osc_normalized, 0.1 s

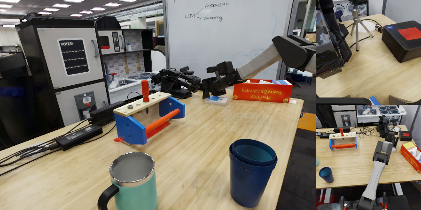R 622 -318 13, 77 -44 -46, -50 -87 0, 71. Camera 238 587 342, 61 -71 -36, -77 -64 -5

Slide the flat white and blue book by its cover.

[-0.018, 0.014, 0.002, 0.004, 0.005, 0.025, -0.90]
